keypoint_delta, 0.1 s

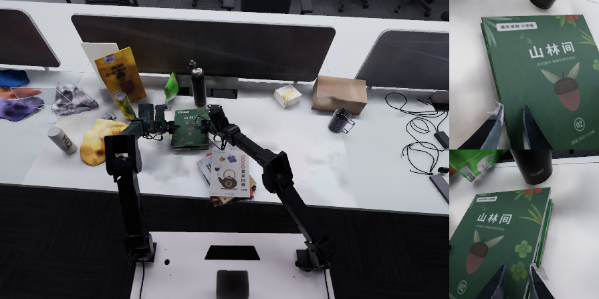R -76 922 727, -43 63 65, 90 32 29, 27. L -232 939 723, 43 72 55, 90 -36 -23, 23. Camera 978, 1 84 54, 100 -1 0

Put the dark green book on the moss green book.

R484492490489493493477494496 L515493498518489491530490495
